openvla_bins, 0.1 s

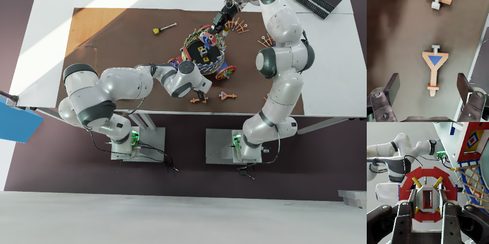R 146 -467 993, -65 74 15, 28 6 96, 35. L 108 -178 1133, 27 17 95, 23 94 -23, 80. Camera 1142, 0 -25 -97

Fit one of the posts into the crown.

128 128 128 128 128 128 0 129 130 131 127 128 129 232
